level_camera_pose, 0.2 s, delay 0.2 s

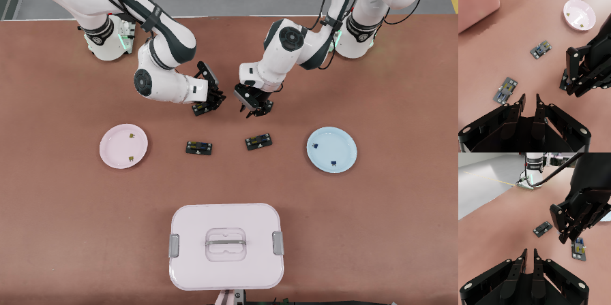R -53 911 557, 55 76 35, 51 3 -86, 18. L 40 918 494, -31 95 -9, -68 -15 71, 28. Camera 1034, -2 94 35, 100 2 0
R487728389555576535551503414018 L510730374469595491432485571028

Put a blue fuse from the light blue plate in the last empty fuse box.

R502725388558577528555489417018 L525728367473596493424483563028
